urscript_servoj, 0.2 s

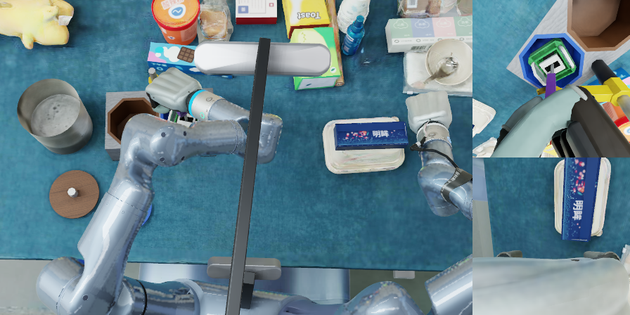R joints 47 -42 23 -118 10 44 -80, 412 -347 185, -20 -3 -98, 97 15 -21, 88, tips -20 82 137, -27 156 136, -31 81 85, -49 78 81, -63 79 64. L joints -118 -91 -12 -61 -82 97 54, 434 161 182, 20 -19 -96, 64 77 -2, 22, tips 15 100 115, 35 122 134, 29 80 71, 47 78 67, 63 84 55. Camera -44 -4 1356, 30 3 -95, 10 -99 0
servoj([0.8263, -0.7246, 0.3966, -2.0602, 0.1829, 0.7654, -1.3993]) # right
rq_move(24) # right
set_thumb([-0.020, 0.082, 0.137]) # right
set_index([-0.027, 0.156, 0.136]) # right
set_middle([-0.031, 0.081, 0.085]) # right
set_ring([-0.049, 0.078, 0.081]) # right
set_little([-0.063, 0.079, 0.064]) # right
servoj([-2.0611, -1.5940, -0.2079, -1.0720, -1.4226, 1.6935, 0.9501]) # left
rq_move(196) # left
set_thumb([0.015, 0.100, 0.115]) # left
set_index([0.035, 0.122, 0.134]) # left
set_middle([0.029, 0.080, 0.071]) # left
set_ring([0.047, 0.078, 0.067]) # left
set_little([0.063, 0.084, 0.055]) # left

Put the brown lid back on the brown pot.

servoj([0.8262, -0.7270, 0.3971, -2.0589, 0.1813, 0.7660, -1.3991]) # right
rq_move(4) # right
servoj([-2.0712, -1.5682, -0.2141, -1.0840, -1.4317, 1.7038, 0.9658]) # left
rq_move(180) # left
set_index([0.035, 0.121, 0.134]) # left
